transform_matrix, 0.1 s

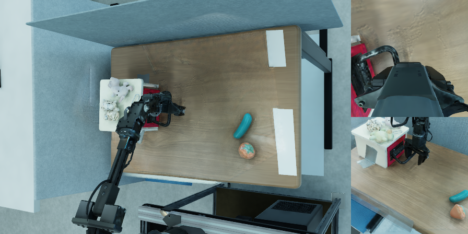R 371 28 46, 0 0 -100, -14 -99 0, 45. Camera 380 -479 913, -3 50 -87, 5 -86 -50
matrix: 0.990 -0.140 0.003 0.371 -0.140 -0.990 0.004 0.028 0.003 -0.005 -1.000 0.046; gripper: 0.045

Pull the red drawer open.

matrix: 0.988 -0.156 0.001 0.370 -0.156 -0.988 0.002 -0.008 0.001 -0.002 -1.000 0.043; gripper: 0.046
